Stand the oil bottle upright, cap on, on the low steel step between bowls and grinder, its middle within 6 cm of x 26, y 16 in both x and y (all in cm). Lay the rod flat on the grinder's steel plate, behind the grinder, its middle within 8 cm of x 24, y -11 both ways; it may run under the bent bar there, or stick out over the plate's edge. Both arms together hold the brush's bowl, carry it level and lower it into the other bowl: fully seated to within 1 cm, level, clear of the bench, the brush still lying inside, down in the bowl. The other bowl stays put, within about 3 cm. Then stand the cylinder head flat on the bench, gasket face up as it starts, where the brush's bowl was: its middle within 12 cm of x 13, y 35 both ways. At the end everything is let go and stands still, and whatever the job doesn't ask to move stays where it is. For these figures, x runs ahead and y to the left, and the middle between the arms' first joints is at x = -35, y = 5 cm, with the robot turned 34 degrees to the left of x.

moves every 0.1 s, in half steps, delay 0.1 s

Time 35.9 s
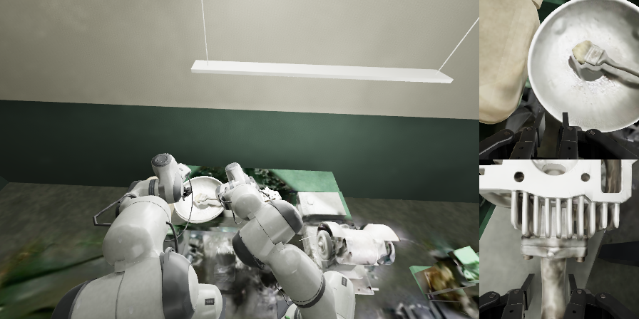C546 R518765400530595491531481407047e520637306 L428713380497599517598500519025e453603261

R490462499
R484440503
R484432505
R482430505
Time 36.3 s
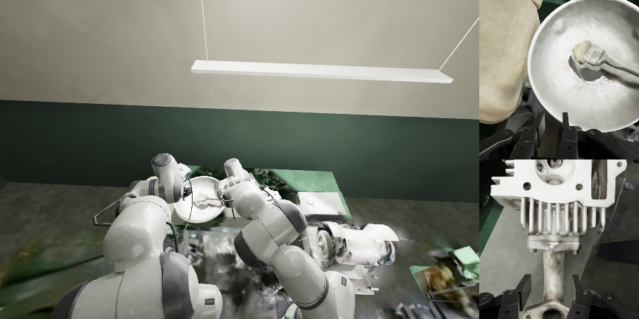C546 R515756400529595490532481407052e522634304 L428713380497599517598500519025e453603261

R482430505
R484434505
R484432505
R492460503
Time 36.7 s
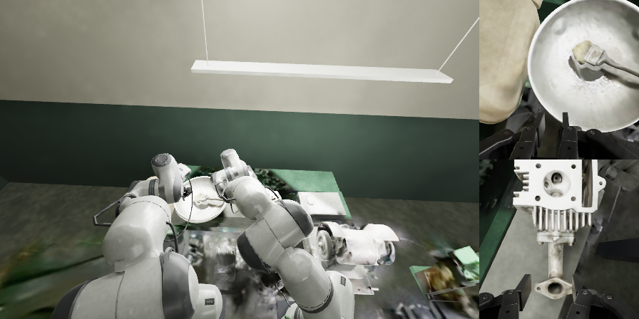C546 R512742402529595490532481407052e524631302 L428713380497599517598500519025e453603261

R498488498
R502510498
R498504500
hold
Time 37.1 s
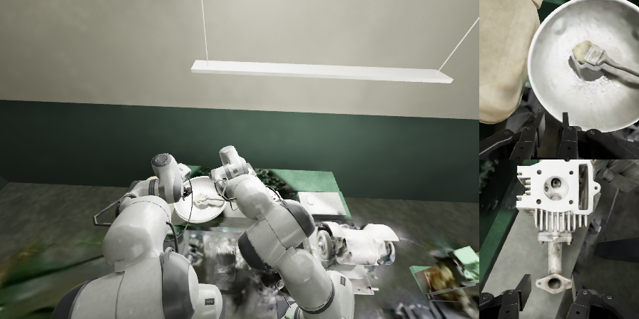C546 R511739402530595490532480407052e525630301 L428713380497599517598500519025e453603261

hold
hold
hold
hold
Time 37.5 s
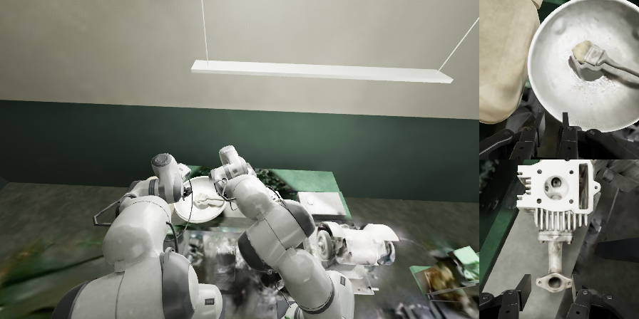C546 R511739402530595490532481407052e525630301 L428713380497599517598500519025e453603261

hold
hold
hold
hold
